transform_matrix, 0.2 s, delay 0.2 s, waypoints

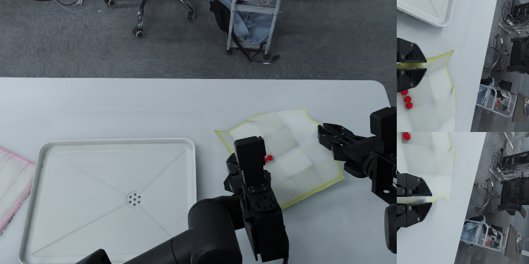R 525 -302 93, 76 31 -57, 37 -93 0, 11. L 447 -90 96, 76 8 -64, 19 -98 10, 10. Camera 152 -3 784, 47 0 -88, 0 -100 0
right matrix: 0.530 0.375 0.761 0.525 0.214 -0.927 0.307 -0.302 0.820 0.000 -0.572 0.093; gripper: 0.011
left matrix: 0.621 0.189 0.761 0.447 0.194 -0.977 0.084 -0.090 0.759 0.096 -0.644 0.096; gripper: 0.010

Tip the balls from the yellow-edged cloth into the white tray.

right matrix: 0.547 0.290 0.785 0.500 0.166 -0.957 0.238 -0.261 0.821 0.000 -0.572 0.150; gripper: 0.000
left matrix: 0.638 0.140 0.757 0.461 0.155 -0.987 0.051 -0.040 0.754 0.085 -0.651 0.151; gripper: 0.000
